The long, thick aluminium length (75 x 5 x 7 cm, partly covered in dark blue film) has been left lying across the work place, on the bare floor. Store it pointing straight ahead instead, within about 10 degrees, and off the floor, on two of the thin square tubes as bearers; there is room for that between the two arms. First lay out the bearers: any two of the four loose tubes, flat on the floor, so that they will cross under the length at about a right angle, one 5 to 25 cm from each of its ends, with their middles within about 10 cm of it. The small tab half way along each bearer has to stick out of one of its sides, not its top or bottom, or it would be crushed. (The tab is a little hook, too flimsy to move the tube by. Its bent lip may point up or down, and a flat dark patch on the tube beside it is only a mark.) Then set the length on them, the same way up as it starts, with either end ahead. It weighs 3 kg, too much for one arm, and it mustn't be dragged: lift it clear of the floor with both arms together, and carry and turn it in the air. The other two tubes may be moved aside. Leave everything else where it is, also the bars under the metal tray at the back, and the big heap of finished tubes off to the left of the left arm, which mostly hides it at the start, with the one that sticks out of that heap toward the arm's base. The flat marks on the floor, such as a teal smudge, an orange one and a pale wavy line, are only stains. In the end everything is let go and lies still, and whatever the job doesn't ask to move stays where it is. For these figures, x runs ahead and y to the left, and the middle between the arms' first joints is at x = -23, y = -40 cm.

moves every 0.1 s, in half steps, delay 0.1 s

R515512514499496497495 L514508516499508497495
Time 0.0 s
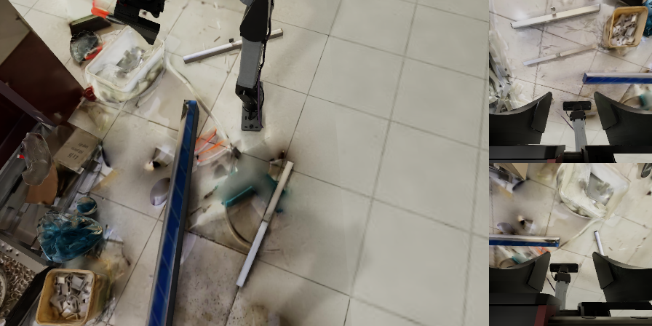C568 R438646402454589501502500600087 L427645183455589504506499600087

R529524525500494493495 L529518533500518496495
R550540544500488488491 L558534562498536492491
R567544552500482488494 L580536586497550493494
R575544554499476490491 L596538603497560493491
R576544553501472491494 L600542608497564493494
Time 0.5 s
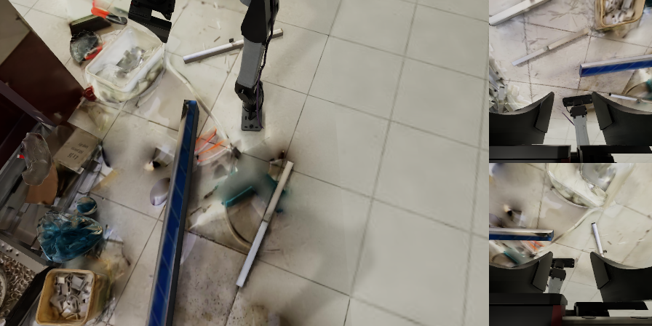C568 R449657414465594500501500600074 L440655198466593513533499594075

R574546551499470490491 L600548608495564492490
R572550550500468488494 L597554604494564491494
R571550552500468488491 L597554601491562492491
R572552550502468489494 L594554598491558492494
R573550553501468491492 L593554597488554493491
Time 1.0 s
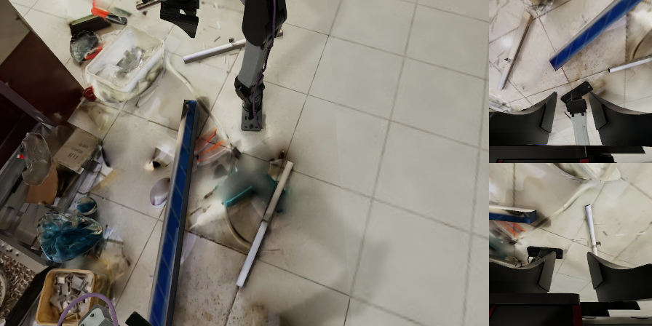C568 R463667426476597497492501600062 L460666220484596522574497568062

R572550555503468492495 L590554597489552495494
R571550557504470490500 L589556599486552496500
R568552557505470489500 L585560601483552497500
R570556561504470486500 L584564603482552498500
R574560566505470482500 L587564602484554499500
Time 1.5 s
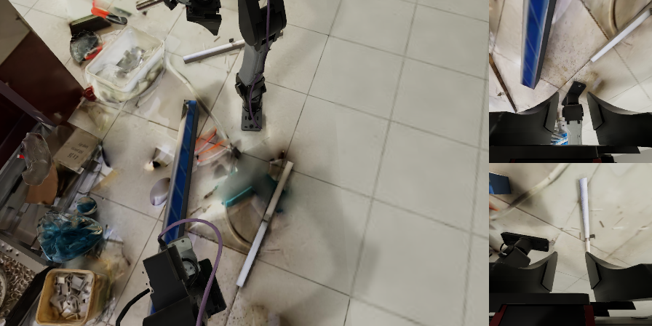C568 R477678438481598497481500598057 L481678242499599516596497527057

R578564568503472481500 L586562604485558502500
R580564567504472479500 L585558606486560503500
R579564566506472480500 L582556613490564505500
R577568565506474480500 L580558612491566506500
R570574558505476482500 L567564592491560506500
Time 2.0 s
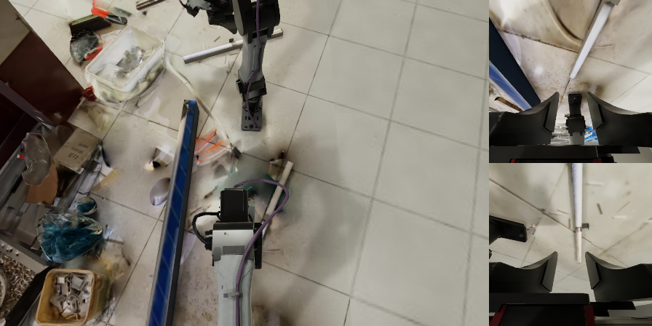C568 R491691452491600498471500596057 L501693263504600503599497485057

R563580554503478483500 L555568575491552506500
R545572538503480488500 L529558547493536507500
R531560526502484489500 L515548533496526507500
R519544515503488492500 L503532518498516506500
R515534507500492493500 L498522511500510504500
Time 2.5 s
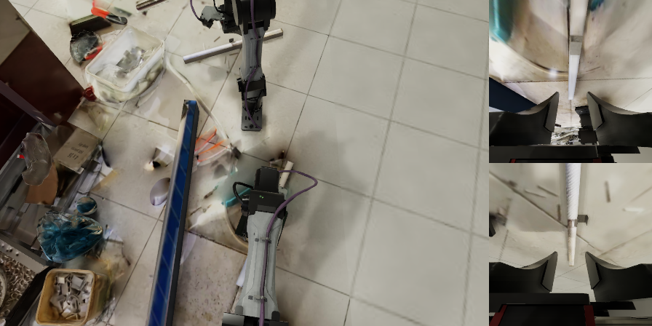C568 R499705460497600501463498593057 L510706274502600498592497462057

R514522500499496494500 L497514505500506504500
R514514497496498495500 L495510497497504505500
R513508491494498494500 L495508492494504506500
R513508487493498493500 L496508488492502505500
R514508485492498495500 L494508487492502505500
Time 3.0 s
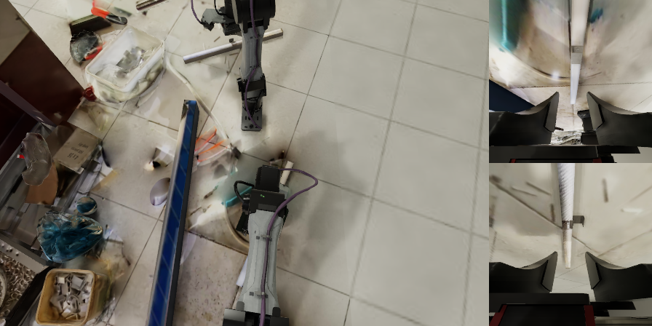C568 R499706461497600503463496593057 L510706276503600501592498461057

R514508485492498495500 L494508487492502505500
R511508486492498495500 L496508488492502505500
R509506486493498496500 L496506488493502503500
R506502487495498497500 L498502489493502503500
R506500487 L498498489
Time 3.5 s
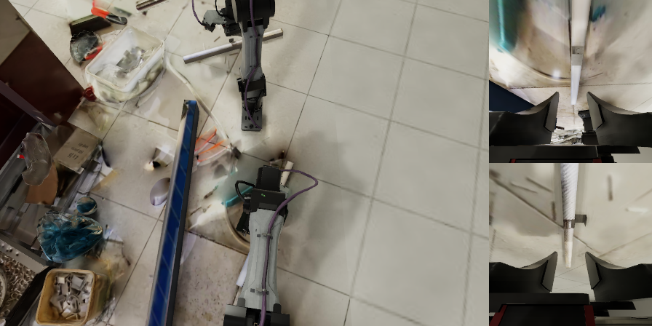C568 R500707461499600502462498592057 L509707276501600500592499460057

R502498489 L498498489
R501498491 L498498492
R500498496 L500498496
hold
hold
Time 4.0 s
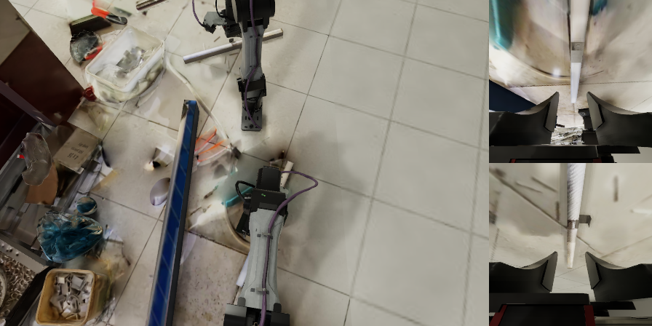C568 R500707459500600500461500592057 L509707274500600497591499460057

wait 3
R494508501500504500500 L506510506
R491518504499508502500 L512522510
R491530504500508500500 L511534512
R490542505502508501500 L510542514
R489548510503506502500 L506546516508498498500
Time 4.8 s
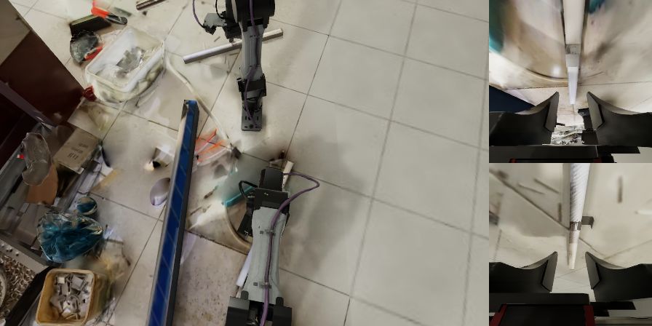C568 R501711457501600496463504593057 L510712274500600494591498458057

R488548519506506502500 L503548514508496498500
R488540523508504503500 L503544514508496498500
R488536523510504504500 L504538517508496498500
R488524523510504504500 L504526517508496498500
R488516523510504504500 L504516517508496498500
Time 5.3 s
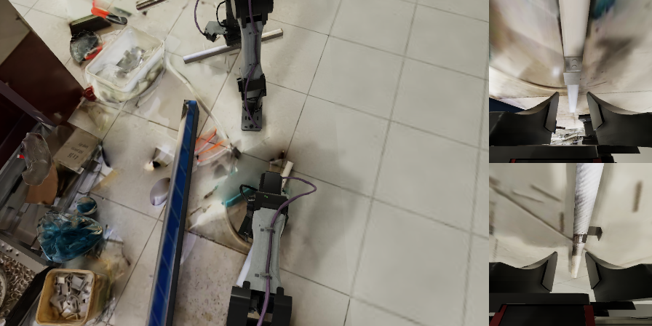C568 R501717457501600496463504593057 L510718274500600495591498458057

R488510523508504503500 L503510514508496498500
R488508519506504502500 L502510511508496498500
R490508515505504503500 L502510508506496499500
R489508517505504503500 L502508508506496499500
R490506515505502503500 L504504509506496499500
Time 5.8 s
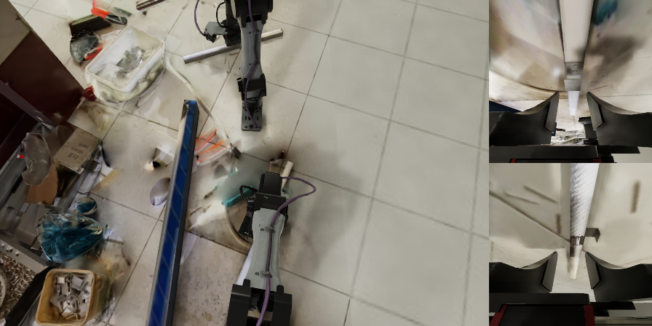C568 R500718458500600498464502593057 L511719275500600497591499459057

R491504511 L501502506
R493500507
R497498505
hold
hold
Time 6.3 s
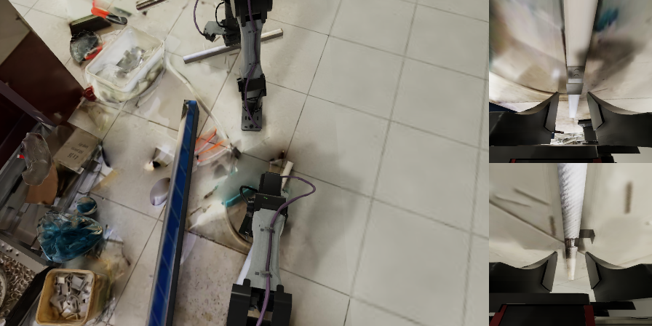C568 R500718459500600499465501594057 L511719275500600498592499460057

hold
R500498500500500500460 L500498500500502500460
R500498500500500500460 L500498500500502500460
R500498500500500500460 L500498500500500500460
R500498500500500500481 L500498500500500500480
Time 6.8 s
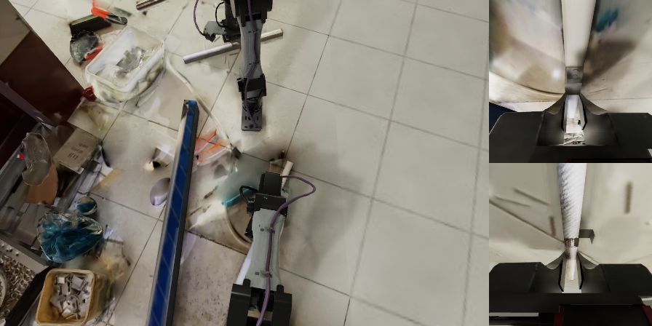C568 R500718459500600499465501594020 L511719275500600498592499460020

R500498500500500500481 L500498500500500500481
R500498500500500500481 L500498500500500500481
R500484500 L500482500
R500468500 L500468500
R500452500 L500450500
R499438497 L500434500
R501430491 L501422503
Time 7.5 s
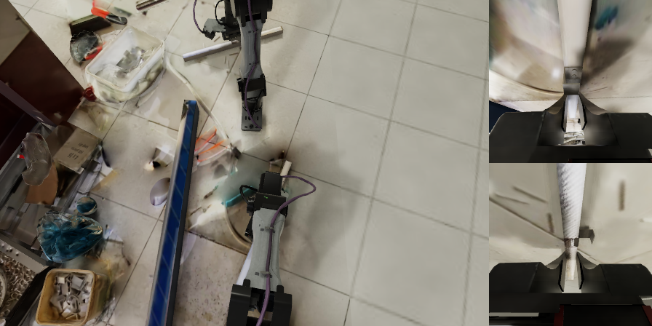C568 R499715461500600500465500594020 L511717275500600496592499460020

R502426489 L500416500
R502442485 L501430498
R503462483 L500448496
R505478482 L499464494
R504480486 L499470497
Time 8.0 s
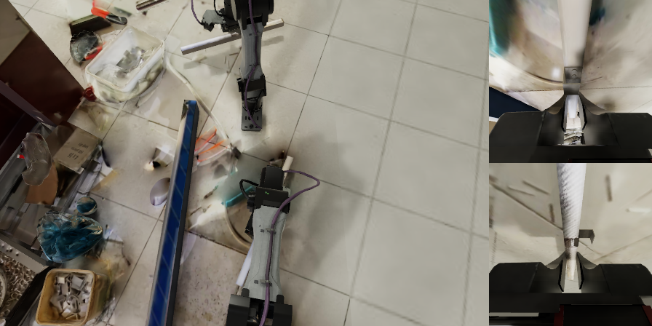C568 R499708461500600499465501594020 L511710275500600496592499460020

R501480491 L500470500
R501480491 L501472503
R500482496 L501480506
R501486498 L501490503
R500494500
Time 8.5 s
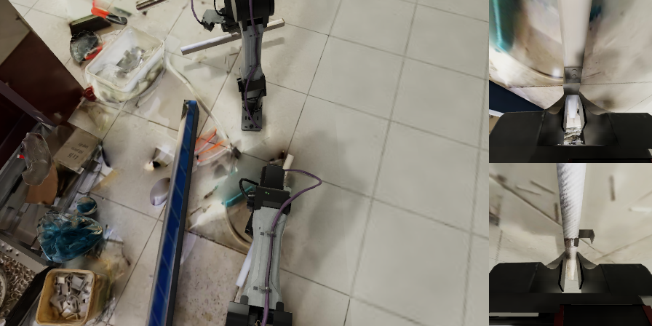C568 R500706460500600499465501594020 L511706275500600498592499460020

hold
hold
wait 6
R487494483500494500490 L514504497498498492490
R476488463500490500490 L526504493495498485490
R458476424500478500490 L537504490491496480490
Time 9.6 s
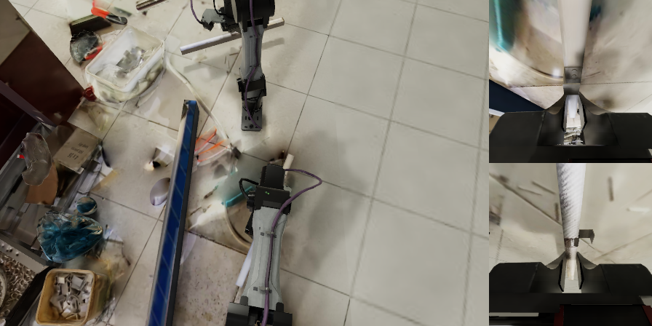C568 R497704459499600501462499592020 L511706275500600498592499460020

R450476385497472498490 L548504488488494474490
R447476355492468497490 L556504486488492471490
R451478346490468496490 L559506485487492468490
R458482341490468494490 L563508483484492469490
R463488337488470493490 L563508483483492468490
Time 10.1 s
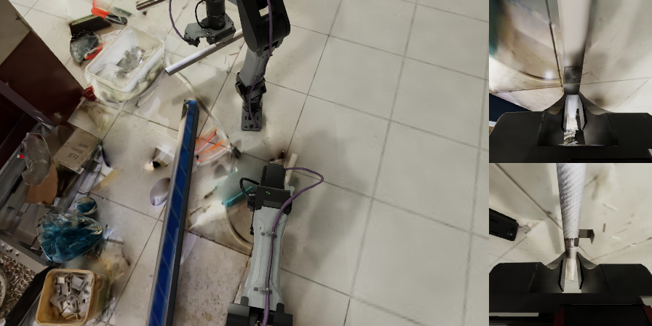C568 R482695436496600505438493578020 L518706274513599495592486464020

R474492335488472490490 L564510481483492468490
R484494338489476488490 L566512482483490468490
R493496339491480487490 L567516481483490468490
R501498342494484487490 L568518479483490468490
R506502345497486486490 L568520479484490466490
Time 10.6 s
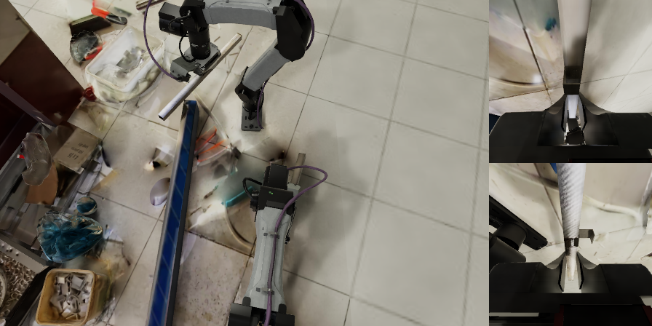C568 R472691401495600500415496553020 L526704272528596492591471470020

R505500350499490490490 L568522479484490466490
R502500355501492491490 L567522483485488464490
R496500353502492494490 L570518487487488464490
R494508352502494497490 L571516488489488465490
R491514345500492500490 L571514488489488465490
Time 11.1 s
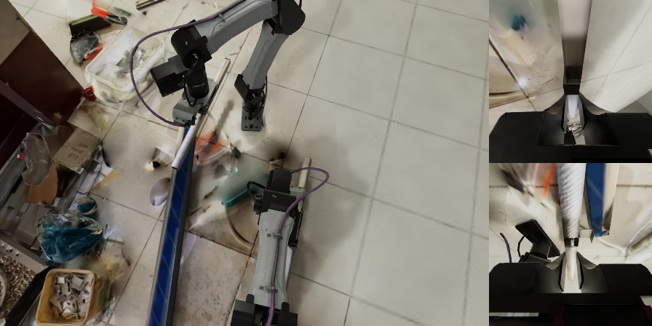C568 R474690367502600501405502530020 L536706268543589488587455479020

R487522341498492503490 L570510490492488464490
R485528337497490505490 L569508492493488462490
R486538335494492506490 L568504493496486462490
R486544335494490506490 L569498496497486460490
R485552337494490506490 L568492498500488460490
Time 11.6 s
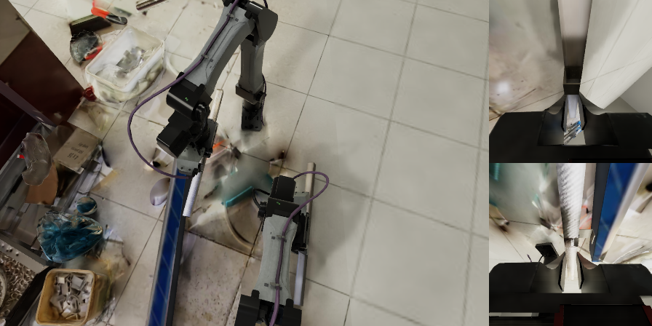C568 R474694339502600503402502517020 L544710265554583486582444488020

R483558336495490504490 L568484501502488459490
R486568339495490504490 L567484500502488459490
R486574342496490502490 L567484500502490459490
R489580363496492502490 L566492501502490459490
R489582382496494502490 L563498502505490458490
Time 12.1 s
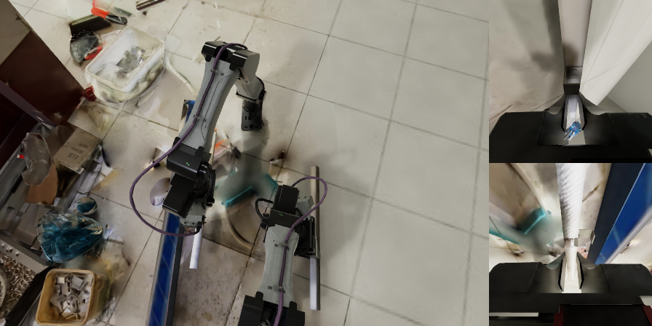C568 R473704307501600501400501507020 L552711263567574489574433496020

R492574419499496502490 L554506504506492461490
R492568441 L550510508506494464490
R493556462 L541506514509498470490
R493550474 L533508511509500475490
R493540481 L525508506504502479490
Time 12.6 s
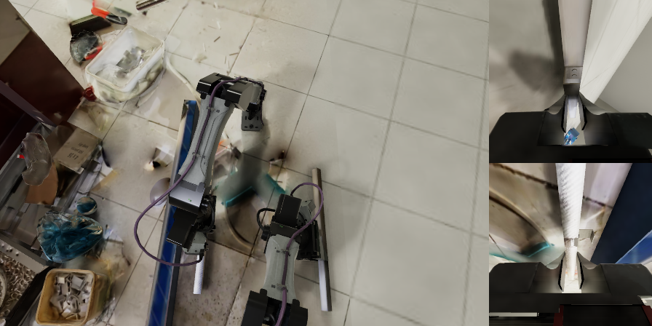C568 R472713297501600501400501505020 L558715263575566495566425499020

R494534484 L519508500502504482490
R494532487 L517506496498504485490
R494532487 L514508492497504486490
R495532490 L514508492497504486490
R495532490 L514508492497506486490
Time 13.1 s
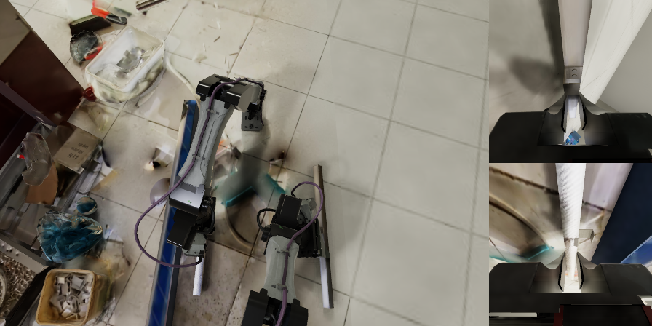C568 R472714296501600500400501506020 L559715264576565497565424498020

R495526492 L513506491498504489490
R497516493 L510502492498504492490
R498504496 L506498494500502493490
L504496500
hold
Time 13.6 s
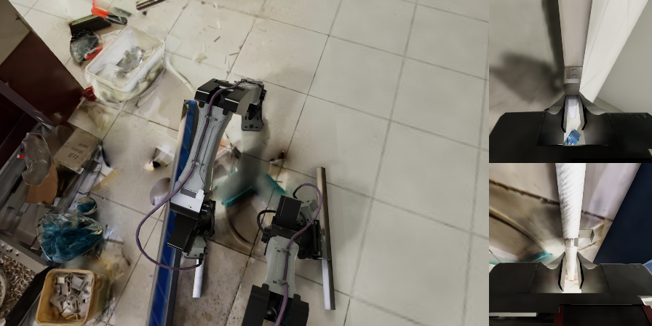C568 R472717295501600500400500506020 L560715263580560495560420497020

hold
hold
L497502501
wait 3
R502498501500498500527 L498500499499500502517
R502494501500498500527 L500498500499500502517
R502490501500498500523 L501496498499500502515
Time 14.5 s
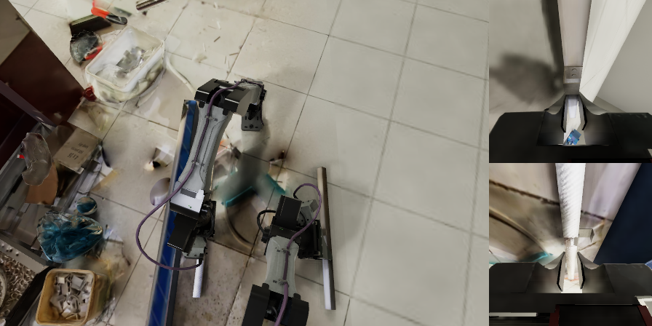C568 R472717295500600500400500506045 L560715263580560495560420498035

R502484501 L503496499
R501460503 L500490500
R501438506 L500484500
R508410514 L493478500
R514392526507498497500 L487470501
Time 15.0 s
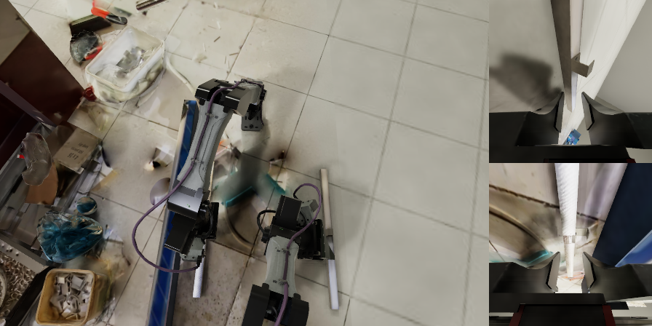C568 R471711292499600497400500506046 L560715263580560495560420498036

R530394557509500496508 L472456503
R544398580509500496508 L461442506
R537416611509500496513 L440414509508500503500
R520436626508500498508 L427390503508502505500
R488458627508500498513 L394402485508504521510
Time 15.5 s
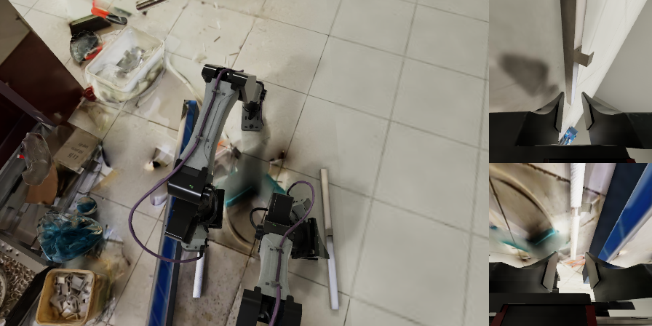C568 R476697303500600500400500505061 L553708264579561495561421500036

R460470619506500499508 L365428467505506536510
R441476612503498499513 L340458446501506550516
R437478607500494500508 L328474436499508558510
R439476601497490501513 L324474434499510558516
R437476595496488502508 L321470434499512558511
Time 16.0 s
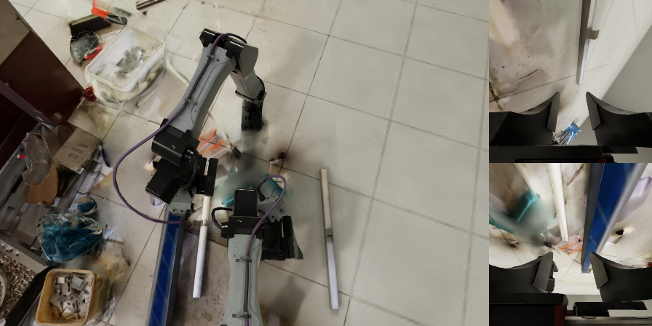C568 R463693325502600502401502511081 L523699261563577499577437500061

R440484592496488502505 L322468433500512557517
R442492589496488502500 L322468430498512556511
R458508570496488502500 L323466428496514554516
R472522548495486504500 L322466430496514552510
R487524525495486504500 L324466431496516552507
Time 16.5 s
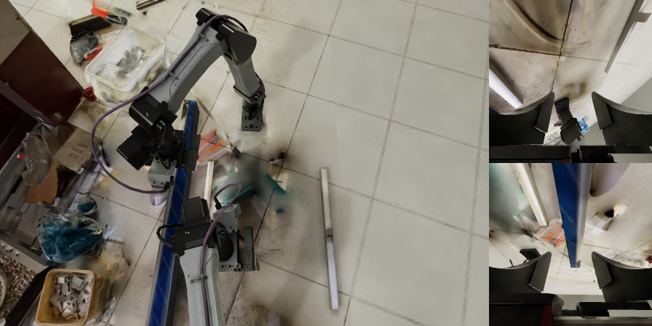C568 R454696338503600503401503510084 L491697254541591502591459500083

R491520514495488504500 L324464427493516552500
R493506507494492506500 L326464428493516552500
R496502510495494504500 L327464429492514554500
R500498512496494502500 L341474433491514551500
R501496513496496502500 L355484437489514547500
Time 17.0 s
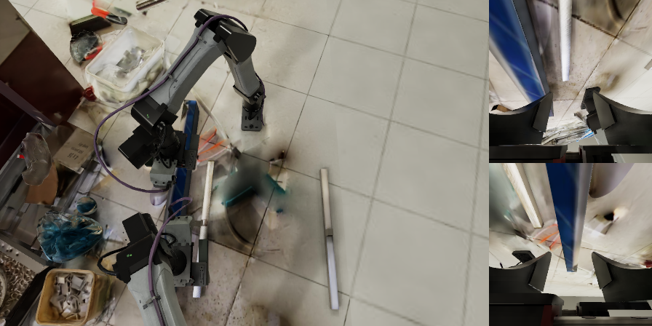C568 R453698338502600501400502508084 L463695247520598503598480500083

R503494514 L388498453492514540500
R503494514 L410506467493512533500
R501492510 L439512476493512526500
R500492504 L461518475491508518500
L473512476489506514500
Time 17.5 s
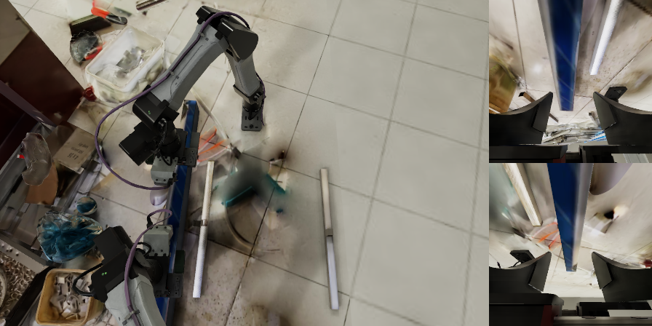C568 R453697339500600500400500506084 L450698244507600503600493496083

L476502478490504512500
L477498476490504512500
L480498476489504510500
L481498474489502510500
L482496472489502510500
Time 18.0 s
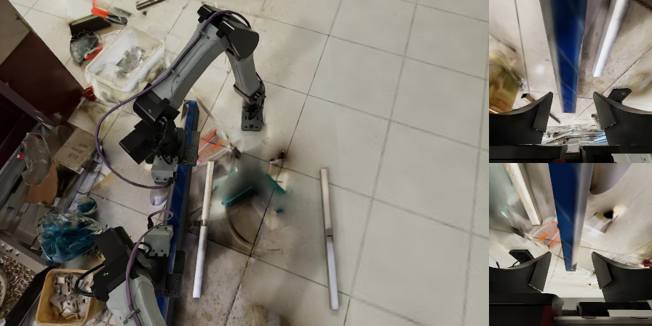C568 R453697340500600500400500506084 L449698243505600503600495494083

L486496474489502510500
L490496482491502506500
L495494490495502504500
L500494493
L502496497
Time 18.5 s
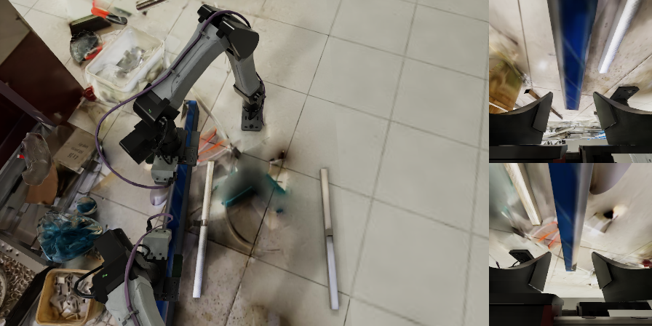C568 R453697340500600500400500506084 L447699241501600499600499493083

L504496498
L504496498
L504496498
L504496498
L504496498
L503496499
L503496499
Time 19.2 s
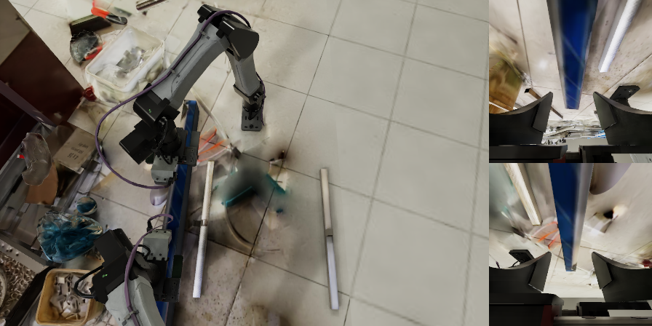C568 R453697340500600500400500506084 L447699241502600498600498493083

hold
hold
hold
hold
hold
hold
